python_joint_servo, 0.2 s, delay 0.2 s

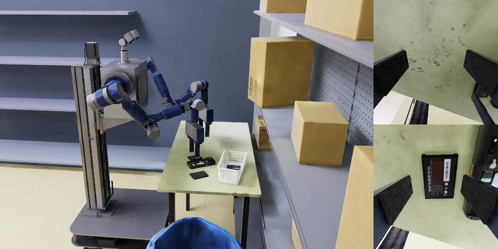R joints -65 126 75 -70 -25 105 -6, 379 -3 37, 0 0 -100, 50 -87 0, 66. L joints -119 -105 128 -95 -8 126 -75, 422 189 87, 0 0 -100, 50 -86 0, 79. Camera 519 -1776 857, -10 93 -34, 99 10 0
right.servo_j([-1.140, 2.200, 1.314, -1.217, -0.443, 1.828, -0.099])
right.gripper.move(0.066)
left.servo_j([-2.072, -1.831, 2.230, -1.659, -0.137, 2.203, -1.301])
left.gripper.move(0.079)

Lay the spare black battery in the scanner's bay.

right.servo_j([-1.148, 2.191, 1.319, -1.204, -0.443, 1.801, -0.088])
left.servo_j([-2.067, -1.836, 2.233, -1.666, -0.141, 2.200, -1.298])
left.gripper.move(0.080)
